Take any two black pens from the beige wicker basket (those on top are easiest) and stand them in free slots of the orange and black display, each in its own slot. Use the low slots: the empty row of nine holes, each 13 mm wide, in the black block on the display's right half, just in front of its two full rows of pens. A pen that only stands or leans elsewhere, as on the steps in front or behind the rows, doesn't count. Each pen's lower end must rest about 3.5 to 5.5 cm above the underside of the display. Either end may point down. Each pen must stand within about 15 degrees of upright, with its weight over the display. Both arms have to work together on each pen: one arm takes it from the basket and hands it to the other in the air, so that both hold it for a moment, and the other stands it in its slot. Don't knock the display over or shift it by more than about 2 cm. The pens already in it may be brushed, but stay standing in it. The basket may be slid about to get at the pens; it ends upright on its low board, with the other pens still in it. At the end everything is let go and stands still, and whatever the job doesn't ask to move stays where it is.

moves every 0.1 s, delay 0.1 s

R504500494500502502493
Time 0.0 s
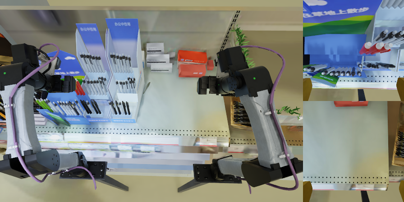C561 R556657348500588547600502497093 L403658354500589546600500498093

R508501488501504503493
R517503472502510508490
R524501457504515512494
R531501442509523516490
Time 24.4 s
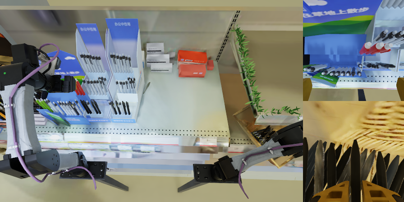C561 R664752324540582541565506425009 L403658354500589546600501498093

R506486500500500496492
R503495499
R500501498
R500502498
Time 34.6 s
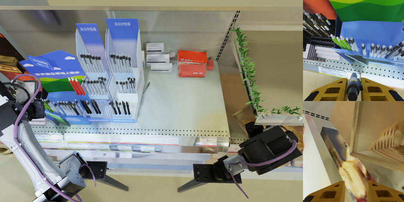C561 R621726334500562579548569446017 L379660333473578557596519519011

R596519484484507463500 L421506508509488504491
R596520483482507464500 L421509510510490503491
R595526483480506465500 L424516515510495500491
R595530484478506465500 L426522520510498498491
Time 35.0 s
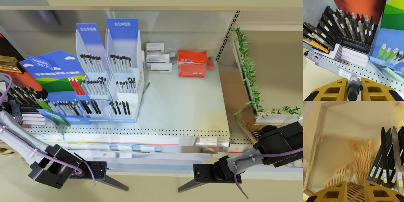C561 R647733330524570568559545433014 L351663335462573556591519536011

R569537492479502473500 L441528528507503495491
R543541499481499481500 L456527534506506495491
R518533503486496489500 L475516531504507496491
R504526507490494493500 L488508526503507497491
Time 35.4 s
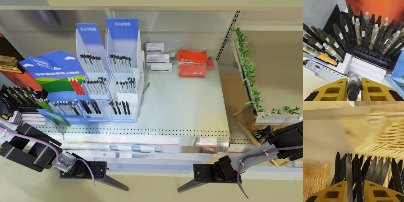C561 R661746329536576554562524425014 L334676342468575558592511537011

R504513504494495494500 L498501517503505498491
R507507501496496493500 L504499511502505499491
R509504499496497493500 L505500506502503498491
R508505499497497494500 L504500505501503498491
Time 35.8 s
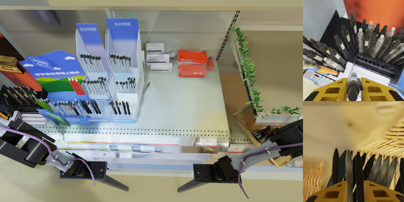C561 R661748330536577553563522426014 L332676345469574560593511534011

R507505499497497495500 L505500504501503498491
R507505499497497495500 L505500504501502498491
R506504499497497495500 L505502503501502498491
R504502499498498496500 L504503502
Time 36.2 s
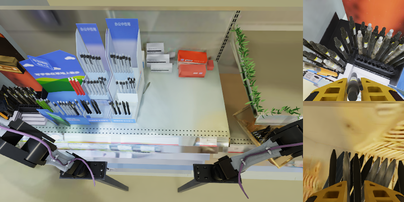C561 R662749330537577552565519427014 L333675346470573561594510533011

R503500500 L503503501
L502503500
L501503499
L501503499
